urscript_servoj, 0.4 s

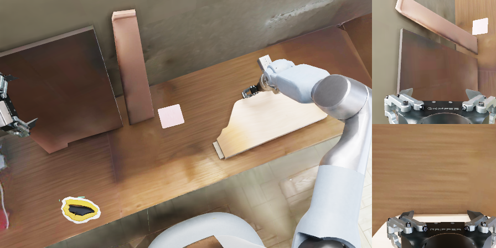R joints -145 -51 52 60 132 -28 -5, 567 -455 21, 21 0 -98, 3 -100 0, 103. L joints 120 24 -119 -96 -15 29 74, 570 272 536, 56 -23 -80, -82 1 -57, 103. Camera 166 12 1183, 30 -11 -95, -35 -94 0
servoj([-2.5312, -0.8945, 0.9131, 1.0397, 2.3116, -0.4878, -0.0852]) # right
rq_move(2) # right
servoj([2.0926, 0.4270, -2.0713, -1.6824, -0.2673, 0.4992, 1.2921]) # left
rq_move(2) # left

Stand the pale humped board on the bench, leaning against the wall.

servoj([-2.4242, -0.7827, 0.8242, 1.3059, 2.3025, -0.3848, 0.0158]) # right
rq_move(0) # right
rq_move(0) # left
